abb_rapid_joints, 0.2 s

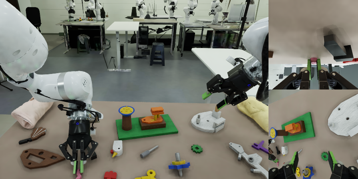R joints 2 -16 4 -139 45 135 -18, 512 -267 181, 30 52 -80, 2 -84 -54, 70. L joints -46 16 28 -123 -25 92 -12, 319 206 17, -70 -10 -71, 14 -99 1, 14. Camera -112 2 541, 89 4 -45, 4 -100 0
T_ROB_R: MoveAbsJ [1.7,-15.9,3.7,-138.6,45.4,134.8,-18.5], vmax, fine, tool0;
T_ROB_R: g_MoveTo 70.3;
T_ROB_L: MoveAbsJ [-46.1,16.1,28.2,-122.8,-25.2,91.9,-11.9], vmax, fine, tool0;
T_ROB_L: g_MoveTo 14.2;

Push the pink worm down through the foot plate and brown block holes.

T_ROB_R: g_MoveTo 69.8;
T_ROB_L: MoveAbsJ [-46.1,13.3,28.4,-122.2,-24.0,89.4,-13.7], vmax, fine, tool0;
T_ROB_L: g_MoveTo 0.0;
